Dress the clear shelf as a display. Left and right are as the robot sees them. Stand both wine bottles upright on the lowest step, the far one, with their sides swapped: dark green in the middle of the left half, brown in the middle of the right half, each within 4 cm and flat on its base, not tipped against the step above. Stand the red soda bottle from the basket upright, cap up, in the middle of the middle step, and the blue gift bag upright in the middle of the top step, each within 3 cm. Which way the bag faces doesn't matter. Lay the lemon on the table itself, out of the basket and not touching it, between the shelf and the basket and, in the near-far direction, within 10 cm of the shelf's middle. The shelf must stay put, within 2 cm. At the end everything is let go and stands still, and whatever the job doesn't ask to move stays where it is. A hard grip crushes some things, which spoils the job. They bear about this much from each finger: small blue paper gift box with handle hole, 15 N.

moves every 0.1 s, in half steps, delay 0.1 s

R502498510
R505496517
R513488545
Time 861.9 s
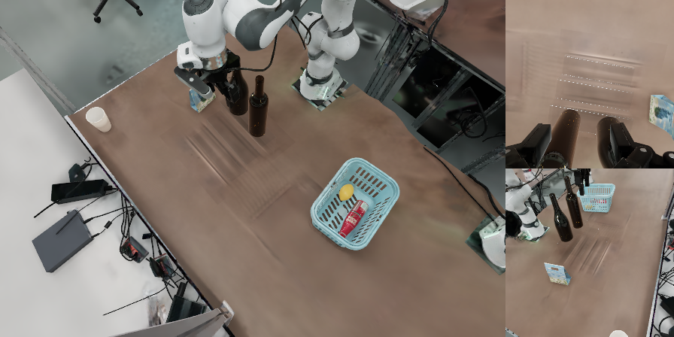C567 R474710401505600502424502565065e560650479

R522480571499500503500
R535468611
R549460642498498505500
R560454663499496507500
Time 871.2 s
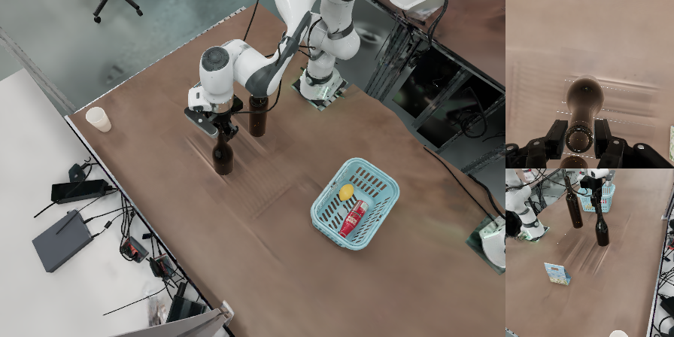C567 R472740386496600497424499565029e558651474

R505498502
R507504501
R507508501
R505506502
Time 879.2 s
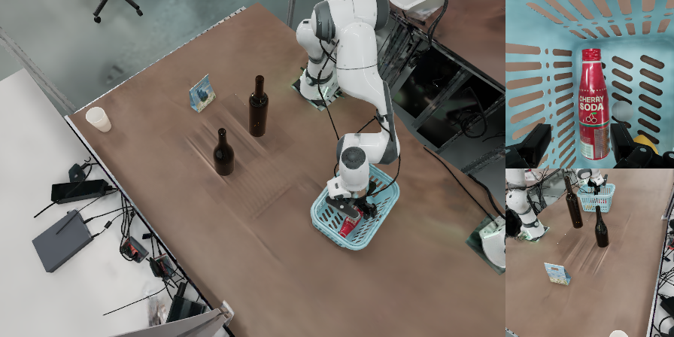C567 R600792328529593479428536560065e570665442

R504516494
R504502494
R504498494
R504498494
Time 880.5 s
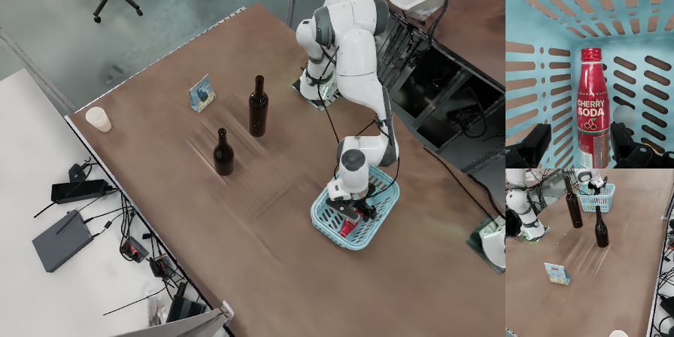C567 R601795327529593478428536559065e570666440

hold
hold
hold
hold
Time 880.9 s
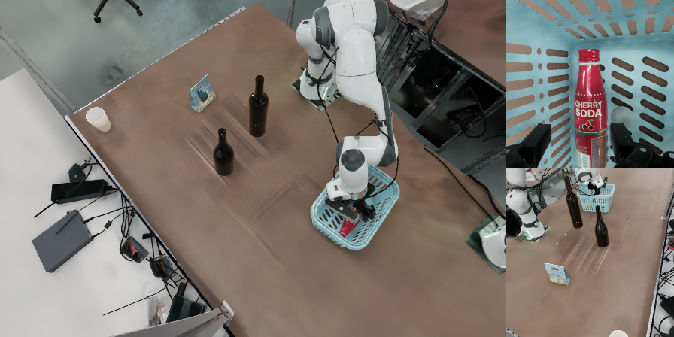C567 R600796327528593478428536559065e570666439

hold
R503508497
R504518494
R505536491
R506550489
R505558487
R503558488
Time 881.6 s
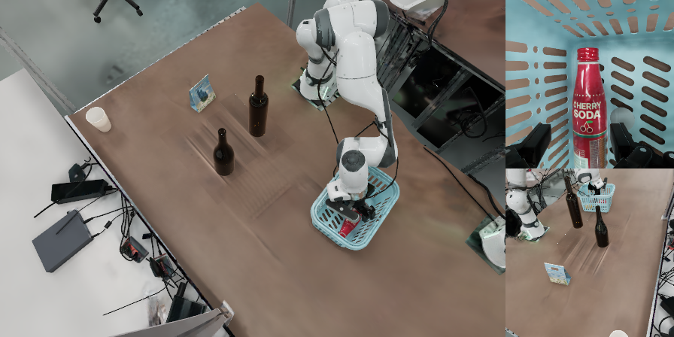C567 R601799328528594478427535559065e570668438

R503552488
R503546486
R501540487
R498536486
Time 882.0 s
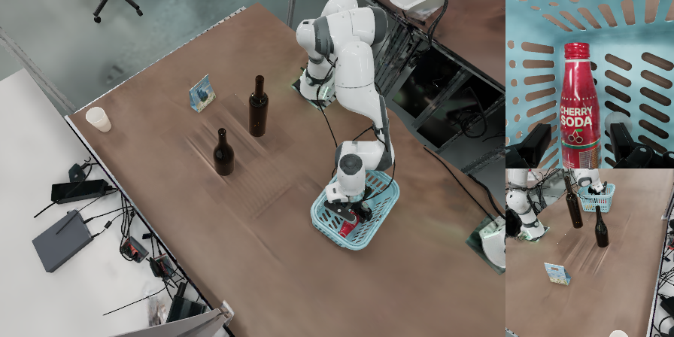C567 R601806328527594478428535560065e570671435

R495528489504496498500
R492522491506496499500
R492516492510494502500
R494516496512494503500
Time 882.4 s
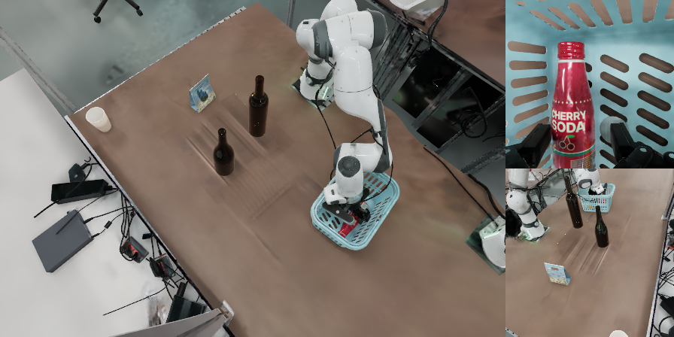C567 R600809328527594479427534559065e570672433

R495518498514496503500
R497520497514498503500
R497522497512500501500
R498522496511502500500
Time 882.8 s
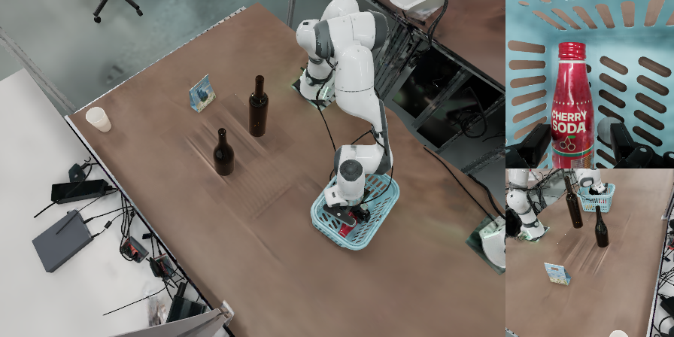C567 R599809328525595483424530557065e571673433

R498522496508502499500
R498522496507502497500
R497522497507502497500
R497520499505502498500
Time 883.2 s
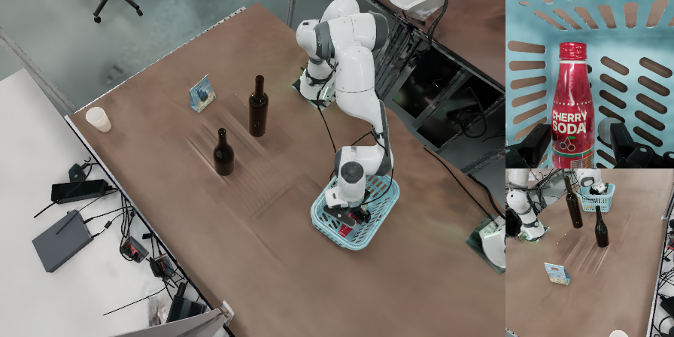C567 R599809328525596484424529558065e571673432

R496518500
R495514502
R496508502
hold
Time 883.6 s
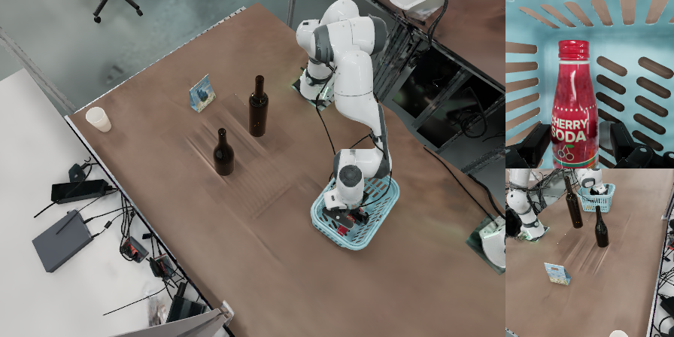C567 R599812328525596487424528559065e571675431

R502490495
R507484495
R507486497
R506488499
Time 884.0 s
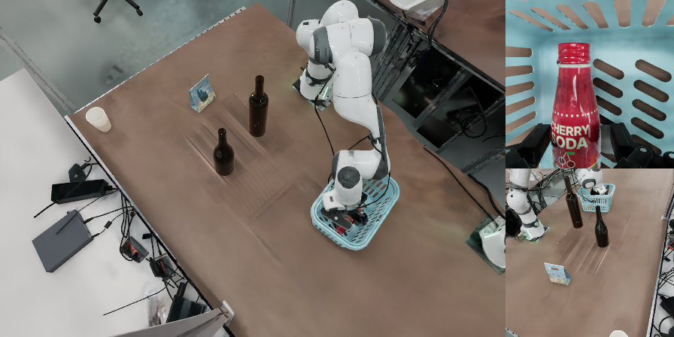C567 R598813328525596487424528559065e570676430

R508490503
R506492504
R502492505
R500492504
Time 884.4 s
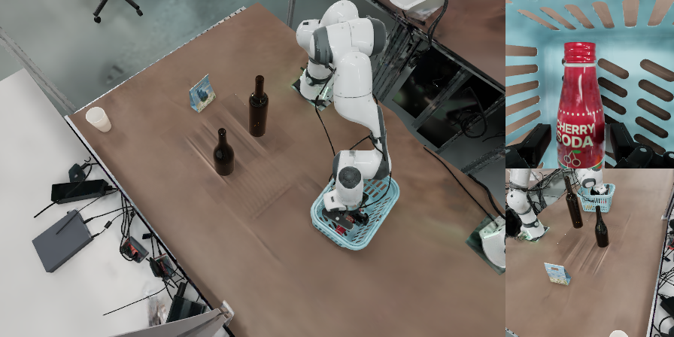C567 R599813327526596487424529559065e571676430

R497494503
R498494505
R498496505
R499498507
